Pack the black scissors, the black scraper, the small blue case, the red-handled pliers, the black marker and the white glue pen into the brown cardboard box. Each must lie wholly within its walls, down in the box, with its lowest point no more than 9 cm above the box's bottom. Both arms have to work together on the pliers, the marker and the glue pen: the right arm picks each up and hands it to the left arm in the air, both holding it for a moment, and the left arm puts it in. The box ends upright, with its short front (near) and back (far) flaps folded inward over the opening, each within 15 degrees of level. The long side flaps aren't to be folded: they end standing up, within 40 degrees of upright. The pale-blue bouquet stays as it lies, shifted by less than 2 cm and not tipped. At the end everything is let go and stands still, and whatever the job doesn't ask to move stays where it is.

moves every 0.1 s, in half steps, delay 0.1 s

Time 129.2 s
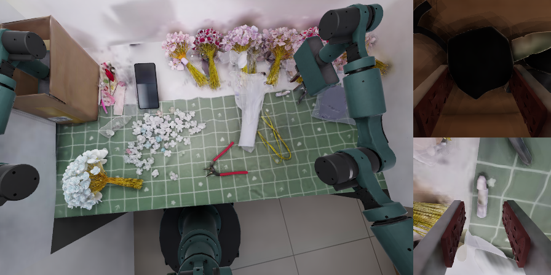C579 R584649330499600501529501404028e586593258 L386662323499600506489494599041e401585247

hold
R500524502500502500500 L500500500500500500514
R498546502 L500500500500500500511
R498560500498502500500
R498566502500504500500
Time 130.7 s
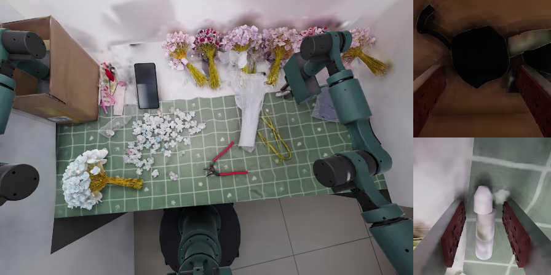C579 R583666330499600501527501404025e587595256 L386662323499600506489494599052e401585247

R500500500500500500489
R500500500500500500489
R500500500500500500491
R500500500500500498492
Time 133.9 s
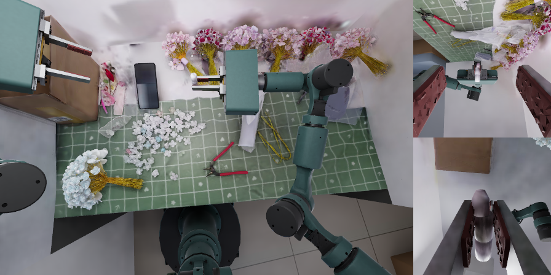C579 R488600303400499501499505400013e552607230 L447587303584554503499496600052e427575246

R410460475495504542500 L601484472492512449500
R433470481495502532500e478500472 L594494480495508463500
R457480488496502522500e489502481 L587506485498506478500
R480492494499502510500 L573512490499504490500
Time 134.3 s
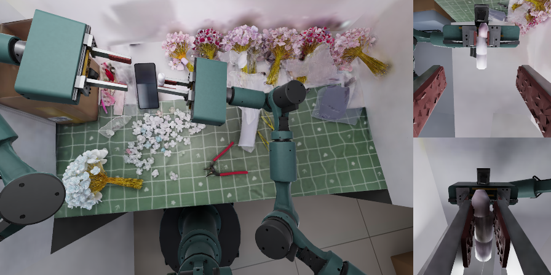C579 R474593299403475504495501400013e545607223 L468585299596528495505500600052e435578241

R494498498 L559514495e526520480
L546512496e519518484
L538514497
L520508500
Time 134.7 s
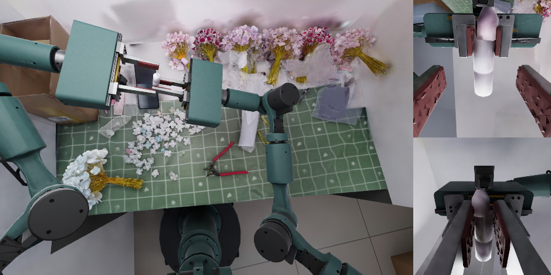C579 R473593299404474505495501400013e545607222 L478587298596526495505500600052e441580238

L504502498
hold
hold
hold
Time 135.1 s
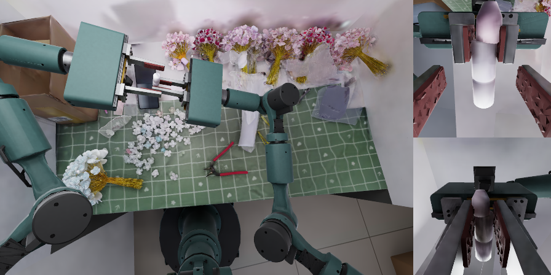C579 R473593299404474505495501400013e545607222 L479588298596526495506500600052e442581237

L500500502500500500495
L500500502500500500495
L500500502500500500489
L500500502500500500489
L500500502500500500489
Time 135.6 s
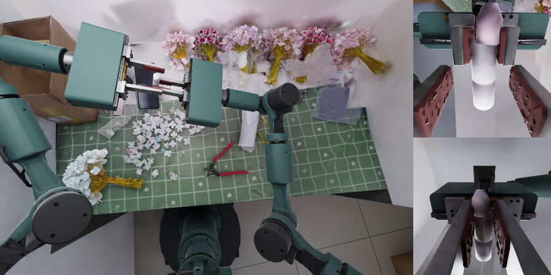C579 R473593299404474505495501400013e545607222 L479588298596526494506500600038e442581237

L500500502500500500489
L500500500500500500489
L500500500500500500489
L500500500500500500489
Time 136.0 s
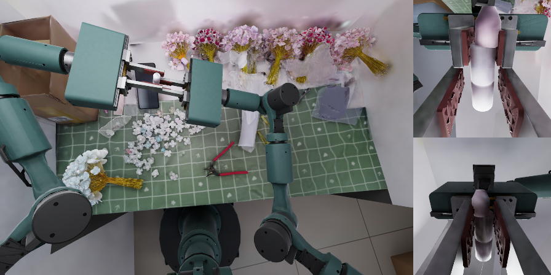C579 R473593299404474505495501400013e545607222 L479588298596526494506500600020e442581237

L500500500500500500489
L500500500500500500491
L500500500500500500493
L500500500500500500495
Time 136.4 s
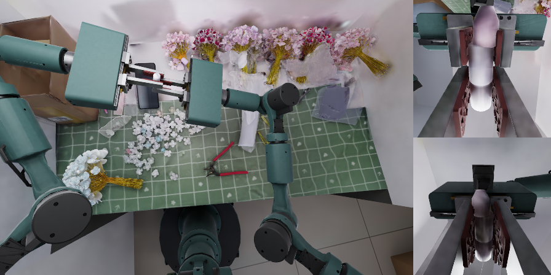C579 R473593299404474505495501400013e545607222 L479588298596526495505500600013e442581237

L500500500500500500495
R500500500500500500514 L500500500500500500505
R500500500500500500514
R500500500500500500505
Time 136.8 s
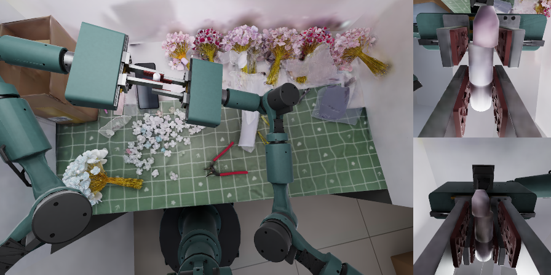C579 R473593299404474505495501400026e545607222 L479588298596526495505500600013e441581237

hold
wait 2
R524506500 L478496502
R546514498 L454490504500498502500
R574522504505496490500 L423494512503496514500
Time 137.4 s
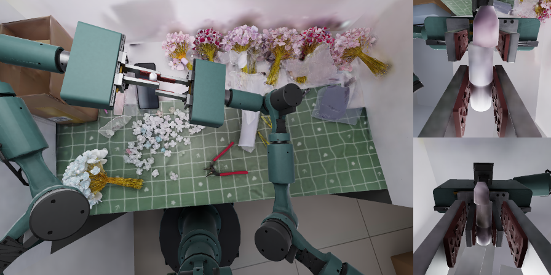C579 R477594299404474505495501400026e548608224 L475588299596527495505500600013e438580239

R596530508508492481500 L402500518504494524500
R605534521515490469500 L394508526507490537500
R604536526519484459500 L391518529508488545500
R606534531520482455500 L391518533508488547500e434502523
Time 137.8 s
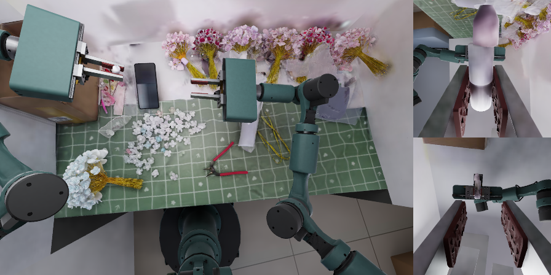C579 R499602302400496494505511401026e560609233 L452589304586551503499496600013e427579244

R606536531522484456500 L389518535508488547500e430502520
R608536531522484456500 L389518537508486547500
R608534531520482455500e589460565 L392514539508486545500
R608534533522482456500e586454559 L394508544508488545500
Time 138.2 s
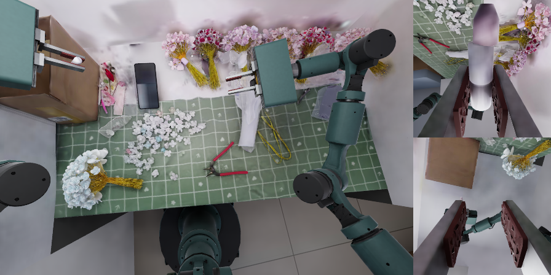C579 R522610308407531483525522406026e577602249 L429593312562577514493488599013e414577248

R608536531522484456500 L392506547506488545500
R608536531520484455500 L393500552506488545500
R606536531520484455500 L395498554508488545500
R606538531520484455500 L399496556509488543500e443470509
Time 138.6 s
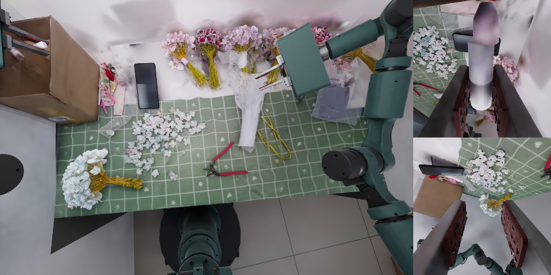C579 R545618315425564480545525414026e591592259 L406594323531592523490479597013e402572251

R606542529519484457500 L401498558507488541500e445464508
R604544528517484459500 L416520547501492536500
R604546528517486459500 L431542535497492532500
R606552527517486459500 L459574513492494519500
